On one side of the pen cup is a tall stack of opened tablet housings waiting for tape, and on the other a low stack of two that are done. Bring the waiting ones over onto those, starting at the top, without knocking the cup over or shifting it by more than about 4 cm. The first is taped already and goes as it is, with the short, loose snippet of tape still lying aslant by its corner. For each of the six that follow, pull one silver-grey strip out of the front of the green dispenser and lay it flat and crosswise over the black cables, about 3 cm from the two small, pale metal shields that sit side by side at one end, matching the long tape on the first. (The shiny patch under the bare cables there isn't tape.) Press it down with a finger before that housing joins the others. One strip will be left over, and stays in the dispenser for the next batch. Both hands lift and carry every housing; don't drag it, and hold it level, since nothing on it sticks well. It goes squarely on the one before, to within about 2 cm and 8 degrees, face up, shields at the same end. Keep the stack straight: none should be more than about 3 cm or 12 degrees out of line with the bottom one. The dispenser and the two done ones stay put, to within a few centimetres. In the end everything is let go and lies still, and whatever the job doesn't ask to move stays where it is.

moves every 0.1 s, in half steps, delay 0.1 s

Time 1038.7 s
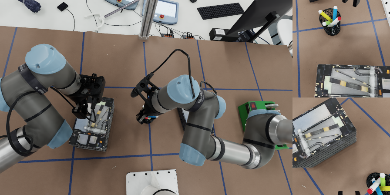C567 R524680300475597503559513580024 L475678307526597497488500401088

R510494500 L506488500
R506498500 L502494500
hold
hold
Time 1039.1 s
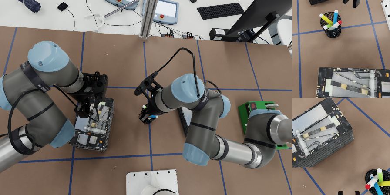C567 R526679301475597504561513578024 L477675307526597497488500401088

L496502500
L496504500
L496504500
hold
hold
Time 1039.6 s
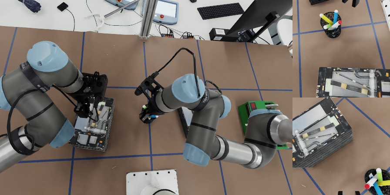C567 R526679301475597504562513578024 L476675307526597497488500401088

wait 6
R502502500
R510508504498506500500
R526522510496514500500
R546538521494524498500
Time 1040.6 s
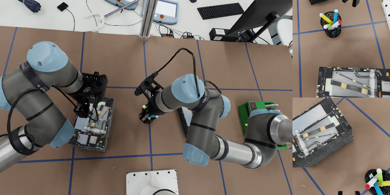C567 R526680301475597504562513578024 L476676307526597497488500401088

R568554531492534496500
R590566539490544496500
R610578545488554494500
R631588549486564494500
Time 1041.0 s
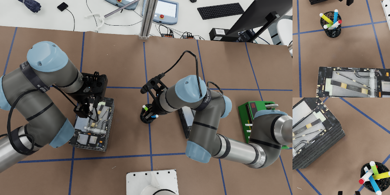C567 R533686303477597503571515569024 L476676307526597497488500401088

R651596554484572494500
R671600556484580494500
R689602556484586494500
R705602552484592492500
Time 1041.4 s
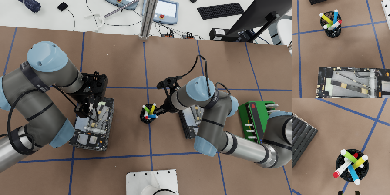C567 R550698309480598503588516544024 L476676307526597497488500401088

R721598548484598492500
R734594543484602492500
R746586535484606492500
R690562524488582494500
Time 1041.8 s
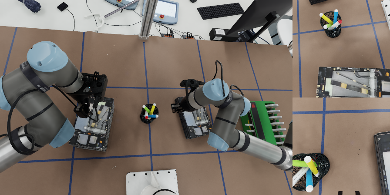C567 R575710315485599503599515505024 L476676307526597497488500401088

R694554518488584494500
R702548512490586494500
R722546506490596494500
R738540499490602494500
